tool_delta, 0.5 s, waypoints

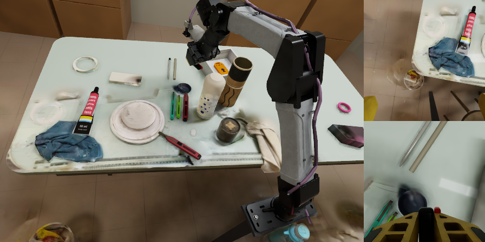R 109 487 639, -25 92 31, 83 3 56, 13. L -337 286 243, -16 86 48, 95 1 30, 94. Camera 609, 11 79 60, 99 -13 0

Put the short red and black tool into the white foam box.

R518662483499516510493 L500500500
